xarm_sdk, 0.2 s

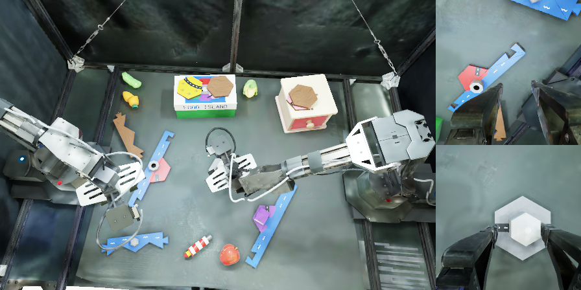R 33 14 34, 45 32 -83, 57 -82 0, 50. L -87 268 151, -1 1 -100, -50 87 1, 34. Camera -271 19 890, 41 1 -91, 5 -100 1
right.set_servo_cartesian([33.4, 13.9, 34.2, -179.7, -33.8, 34.5])
right.set_gripper_position(706)
left.set_servo_cartesian([-87.2, 268.3, 151.3, 179.3, -0.4, -149.9])
left.set_gripper_position(479)

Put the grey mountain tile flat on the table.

right.set_servo_cartesian([25.8, 6.9, 46.9, -180.1, -33.8, 34.9])
right.set_gripper_position(718)
left.set_servo_cartesian([-87.1, 268.4, 151.1, 179.2, -0.4, -150.0])
left.set_gripper_position(497)
